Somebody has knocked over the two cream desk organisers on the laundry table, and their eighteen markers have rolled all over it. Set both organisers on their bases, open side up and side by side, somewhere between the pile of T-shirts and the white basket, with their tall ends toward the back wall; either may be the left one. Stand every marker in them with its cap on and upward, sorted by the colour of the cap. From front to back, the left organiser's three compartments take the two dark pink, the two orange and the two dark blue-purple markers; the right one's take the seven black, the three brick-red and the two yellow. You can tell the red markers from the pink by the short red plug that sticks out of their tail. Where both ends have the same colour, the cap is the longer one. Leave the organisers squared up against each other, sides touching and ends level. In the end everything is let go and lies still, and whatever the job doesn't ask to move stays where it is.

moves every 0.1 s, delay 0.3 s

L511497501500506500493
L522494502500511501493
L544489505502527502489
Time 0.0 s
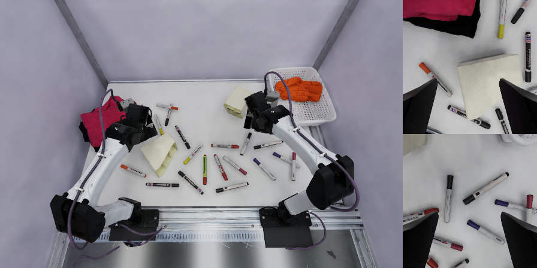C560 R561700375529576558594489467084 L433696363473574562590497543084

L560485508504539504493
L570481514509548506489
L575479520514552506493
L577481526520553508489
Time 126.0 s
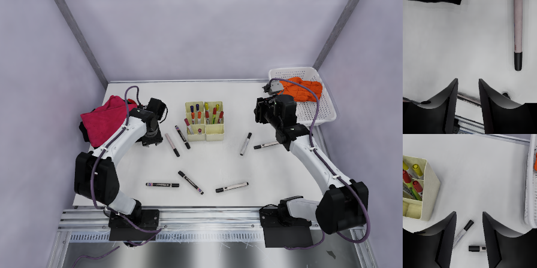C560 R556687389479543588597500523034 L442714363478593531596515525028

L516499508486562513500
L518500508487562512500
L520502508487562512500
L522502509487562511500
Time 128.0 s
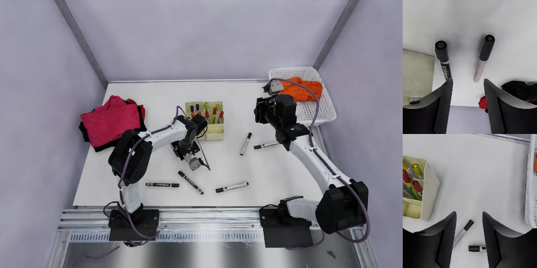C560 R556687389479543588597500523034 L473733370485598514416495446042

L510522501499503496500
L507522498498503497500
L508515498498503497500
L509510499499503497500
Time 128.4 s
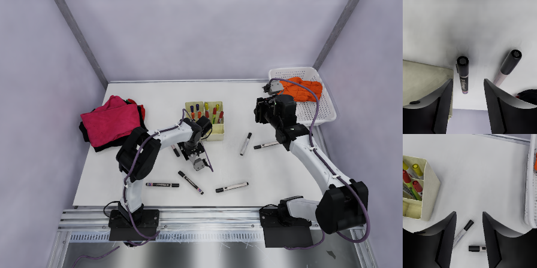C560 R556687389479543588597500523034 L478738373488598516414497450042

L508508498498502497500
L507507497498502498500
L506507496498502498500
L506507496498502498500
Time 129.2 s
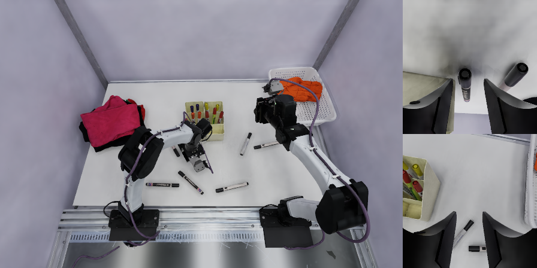C560 R556687389479543588597500523034 L479742373489598516413498450042

hold
hold
hold
hold
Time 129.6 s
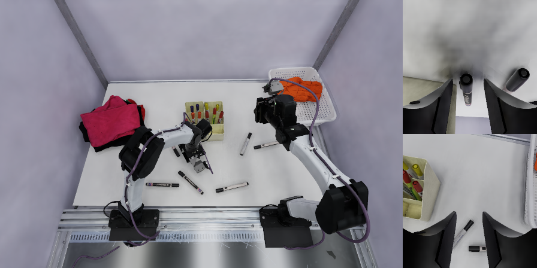C560 R556687389479543588597500523034 L479743372490598515413499451042

hold
R500512500493503501500 L499499501500500501460
R500523501485507501500 L499499501500500501460
R500539502471513503500 L499499501500500501473
R501551499459518504500 L500498501500500500483
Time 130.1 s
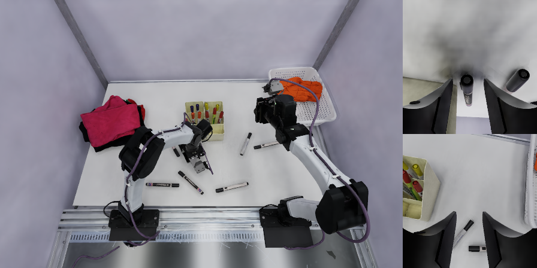C560 R556687389479543588597500523034 L480743372491598515412499452035

R503559494450522505506 L500485501500499499484
R505565485445524504506 L500471500500499499484
R506566477441525504507 L504459481499487487490
R508564471440526503500 L510448464499476474490
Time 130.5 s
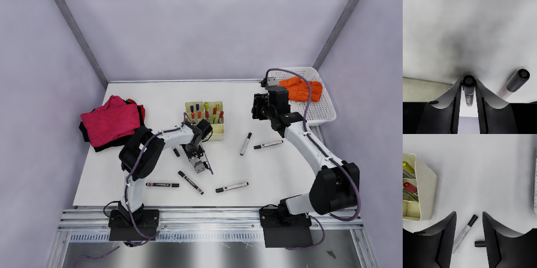C560 R555695394485561578599508513035 L480743372491598515412499452018

R509562468439526503506 L516435449499466462490
R507560463439525504500 L520432442498460456490
R504554460445521504500 L528431453496458454490
R503547457451518504500 L532433463493456453490
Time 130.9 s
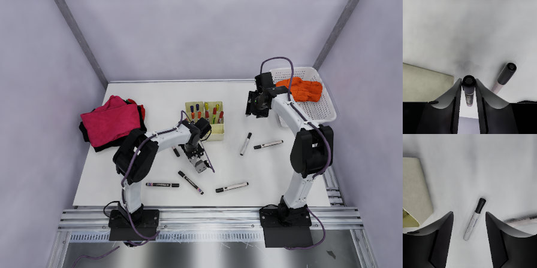C560 R555714399494590542598513486043 L480735367499599513418507443018

R501533458465512502500 L537430483492456452490
R499520464476507501500 L539427496492455451490
R499512470485504500500 L542421515492456451490
R499512475489502500500 L548411532495457450490
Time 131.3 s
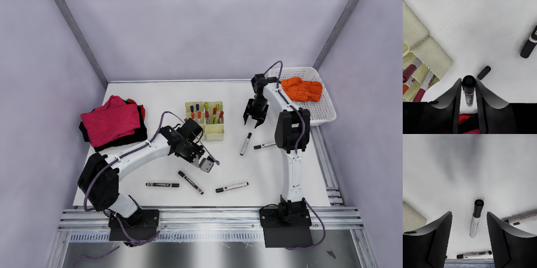C560 R557734398494600500593506463046 L485714353533592519452534419018

R500516476490501499500 L552404550498459449490
R500516479491501499500 L552405560499461450490
R500510482492501499500 L549417570498463454490
R500506483492501499500 L545425578498464456490
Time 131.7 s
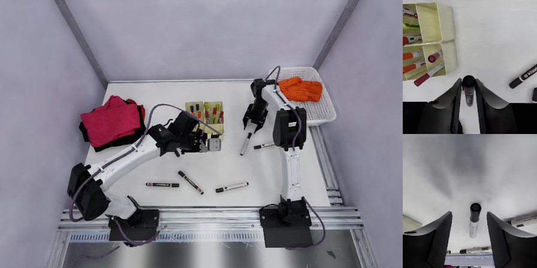C560 R557739394493599492591503459046 L495697355555577532503537407018

R500505481491501499500 L542435580500465459490
R500505480491501499500 L540441579502466460490
R500504480491501499500 L533454563503472465490
R500504480491501499500 L527463550505476469490
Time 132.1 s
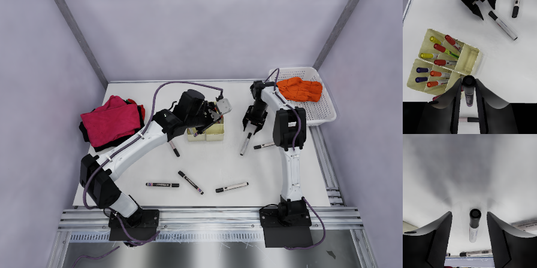C560 R556741394492599492591504459046 L509679373565557550545524414018

R501503481491500499500 L515466532506483476490
R500501485493500499500 L509462522507489481490
R500500488494500499500 L504461516508493485490
R500499492497500499500 L503463512508495487490
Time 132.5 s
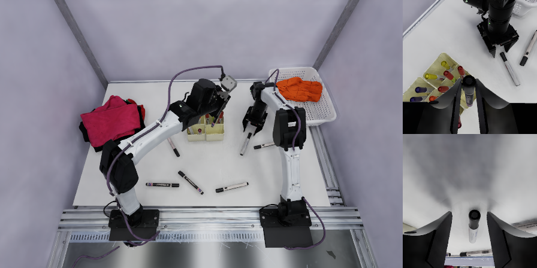C560 R556742393492599490591503458046 L519678389561546564569509428018

R499499496 L503465511508496489490
L502467510507496490490
R500498501 L502470509507497491490
R500498502 L502474506506498493490
